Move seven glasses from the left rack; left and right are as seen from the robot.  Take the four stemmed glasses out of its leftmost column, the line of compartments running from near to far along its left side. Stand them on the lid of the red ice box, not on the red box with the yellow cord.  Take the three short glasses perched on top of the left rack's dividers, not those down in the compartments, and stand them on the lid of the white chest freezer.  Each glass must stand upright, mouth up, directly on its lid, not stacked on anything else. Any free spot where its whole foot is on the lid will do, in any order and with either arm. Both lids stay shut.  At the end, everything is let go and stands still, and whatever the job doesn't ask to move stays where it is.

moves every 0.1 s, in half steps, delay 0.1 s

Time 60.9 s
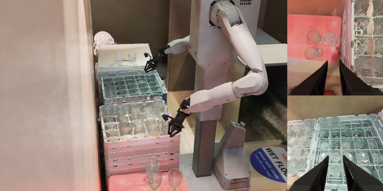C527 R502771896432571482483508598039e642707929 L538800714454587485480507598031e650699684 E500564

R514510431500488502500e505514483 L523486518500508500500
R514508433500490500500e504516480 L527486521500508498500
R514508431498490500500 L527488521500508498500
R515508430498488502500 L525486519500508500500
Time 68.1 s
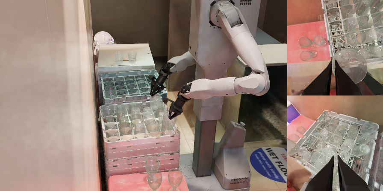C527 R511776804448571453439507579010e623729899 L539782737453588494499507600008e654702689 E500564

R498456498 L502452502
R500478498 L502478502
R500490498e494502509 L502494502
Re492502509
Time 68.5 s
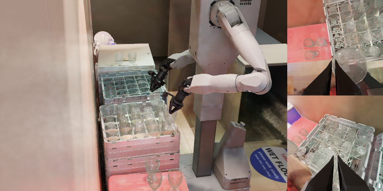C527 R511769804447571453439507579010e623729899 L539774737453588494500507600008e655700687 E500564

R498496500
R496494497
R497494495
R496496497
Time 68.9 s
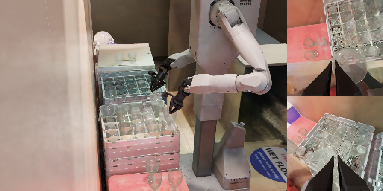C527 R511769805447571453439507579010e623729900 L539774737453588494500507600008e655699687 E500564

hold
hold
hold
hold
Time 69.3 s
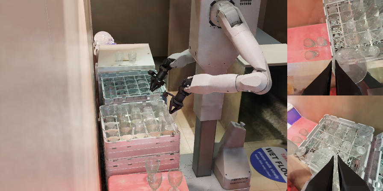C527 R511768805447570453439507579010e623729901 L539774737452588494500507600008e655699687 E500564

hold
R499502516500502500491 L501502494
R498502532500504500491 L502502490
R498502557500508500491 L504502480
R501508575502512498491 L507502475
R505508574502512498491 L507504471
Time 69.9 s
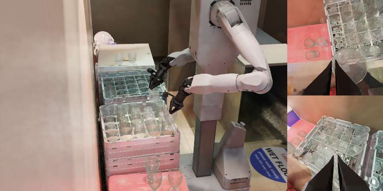C527 R509767811445569454442508581010e625727903 L539774735452588494500507600008e655697685 E500564

R508508569500510498491e522478545 L508504469
R508506570500510498491e520476548 L508506465
R503506576502510498491 L509506463
R498502579504512501491 L511506461
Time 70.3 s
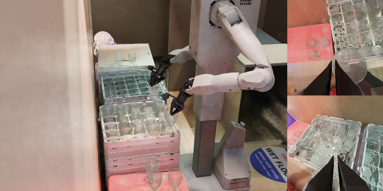C527 R509767826442570458449509586010e630723911 L540773729452588494500506600008e656692681 E500564

R503504574502510500491 L511506463
R506506566500510498491 L511506463
R506508570500510498491 L511508461
R503506574500510498491e520474538 L511506461
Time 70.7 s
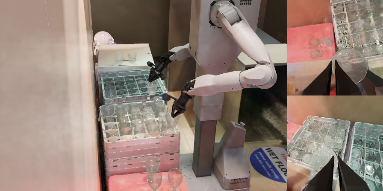C527 R508766840438570464457508590010e634719916 L541773723452588494500506600008e657686677 E500564

R503504572500510498491e515474539 L511506463
R503504574502510498491 L509510461
R500504577502512500491 L509512461498498500492
R504506570502510500491 L509512461
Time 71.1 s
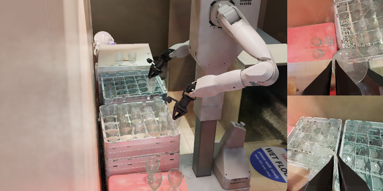C527 R507765855435570469464508593010e638714922 L543773716452587494500507600008e657680673 E500564

R506508568500510498491 L510518465498496500492
R506506570500510498491 L508524467500494500492
R503504574502510498491 L508526467500492498492
R503506572500510498491 L505528472500492498492
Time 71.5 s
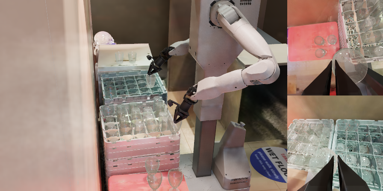C527 R507765869433570475472508596010e642710924 L544776709452587492497507600008e657678672 E500564

R503508574500512498491 L502532476498492500492
R503508574502512498491 L502534478500490500492
R503508572500510498491 L499534484500490500492
R503508572500510498491 L495536485500490502492e511542528
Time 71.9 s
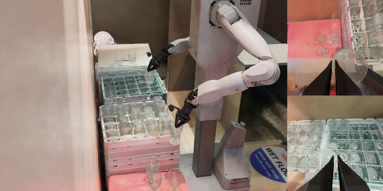C527 R506764883431570480479507597010e646707926 L546781705454588490492507599008e658680674 E500564

R503508574500512498491 L494536489500488502492e511544530
R503508574500512498491 L497538491500488500492
R503508574500512498491 L497538493500488500492
R503508572500512498491e517506483 L492534486500490502492
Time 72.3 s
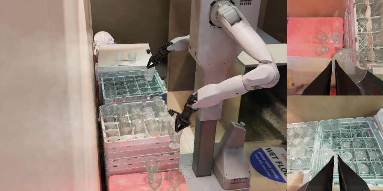C527 R505763898430570485487507599010e648705927 L546788704454588487485507599008e660687679 E500564

R503508574500512498491e516510479 L490534486500488502492
R505510574500512498491 L494536489498488500492
R503508572500512498491 L496536491500490500492
R501504575502512498491 L495538493500490502492
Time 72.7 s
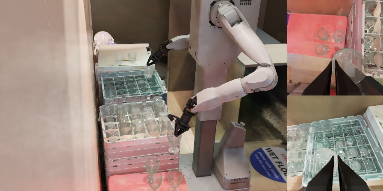C527 R505763912429570491495508600010e650705925 L546794702456588483477507597008e660692683 E500564

R502506578500512498491e505512485 L496538489500490502492
R503508574500510498491e503516482 L494534487498490500492
R503508574500514498491 L494536491500490500492e499538530
R501508571500512498491 L494536491500488502492e500538535
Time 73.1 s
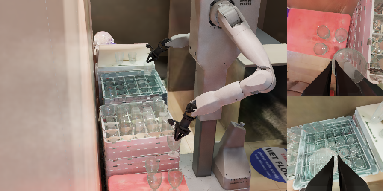C527 R505762927429570497503508600010e650706924 L546801700457588480471507595008e660697687 E500564

R499504573500512500491 L496538491500488500492
R496502577500512500491 L497538493500490500492
R497502575500512500491 L494536491498490500492
R497502573500510498491e487516494 L494534489498490502492
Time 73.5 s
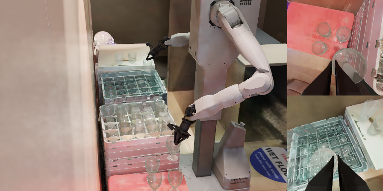C527 R504762941429570503512508599010e649707923 L546808699458588478464506593008e660703693 E500564

R497500575500510498491e485518493 L494536489500488502492
R496500579502512500491 L496538491500488500492
R501506573500512500491 L495538493500490500492
R501504573500512498491 L495536493500490500492
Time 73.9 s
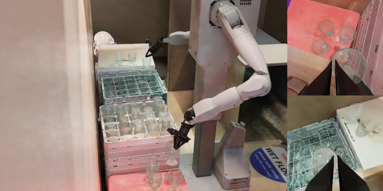C527 R503761955429570508519508598010e646709924 L545814696460588474458507590008e658707697 E500564

R498502577500512498491 L496536491500490500492
R495498574500512500491 L495536493500492500492
R494496576500512500491 L495538495500492500492
R496498577500512500491 L493538495500494502492
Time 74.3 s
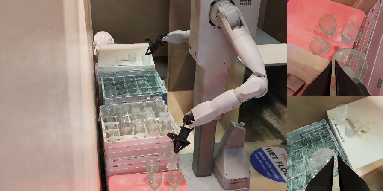C527 R503761969430570514527508596010e643709925 L546821695462588472452507588008e656711701 E500564

R499500575500510498491 L493536495498494502492
R496500577500510498491 L495536495e487526528
R496498579500512500491 L494538497500496500492
R494496576502512500491 L496538499
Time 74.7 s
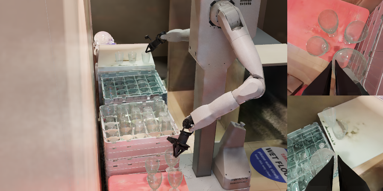C527 R503761983432571519534508594010e638709928 L545827694462588470449507586008e654715705 E500564

R496496577502512500491 L496536499
R496498579500512500491e472490531 L494534499500498500492
R496494579500512500491e474486534 L493532495
R497502573502510498491 L492526497
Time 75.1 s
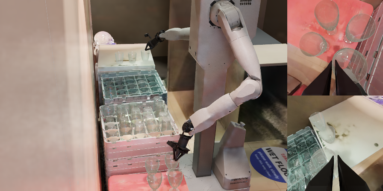C527 R502761997434571524542508590010e633708932 L546834694463588470448507585008e651718709 E500564

R495510560502508500491 L492520499
R496516542500506500491 L496516501
R500522524 L496512499
R499526514 L496510499
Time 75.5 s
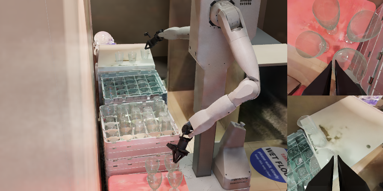C527 R502763999435571528547507588010e628707935 L545837694463588470448507585008e649720710 E500564

R500524510 L494510499
R500520510 L494508499
R500514510 L494508499
R501512508 L496508499
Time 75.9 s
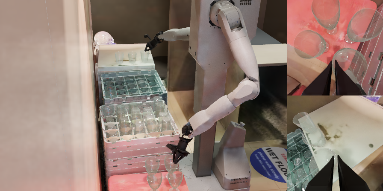C527 R502767999435571528547508588010e627708935 L545838694463588470448507585008e648720710 E500564

R501514508 L496510499
R499514508 L496510501
R501512506 L496510501
R503508507500502498531 L496506499498500502524
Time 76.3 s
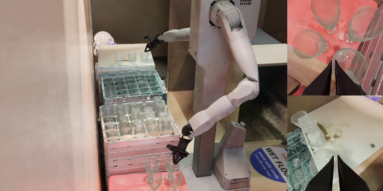C527 R501769999434570528547509588010e626708935 L545839694463588470448507585008e648720711 E500564

R503506505500502498531 L496504497498500500524
R503506505500500498524 L498504500500500500519
R507510505500500498506 L500506500
R507510505 L502506500
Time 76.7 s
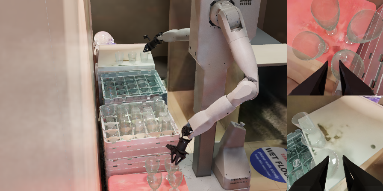C527 R500769999434570528547509588039e626708935 L544839693462587470448507585030e647721711 E500564

R508508503 L502506500
R508508503 L502506500
R504506503 L500506500
R502506502 L502506500
R502504500 L502504500
L502504502
L502504502
L502504500
hold
hold
R500504500
R500504500
R500504500
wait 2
R500492500 L500490500
R500480500 L500476500
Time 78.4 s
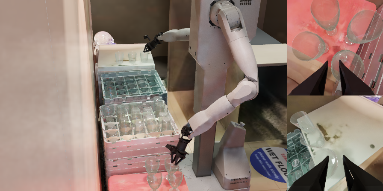C527 R501769999435570528547508588039e626708935 L544839693462587470448506585030e648720711 E500564

R500458500 L502452502
R498446498 L505434495
R507432493 L516418501
R519426487 L525412509
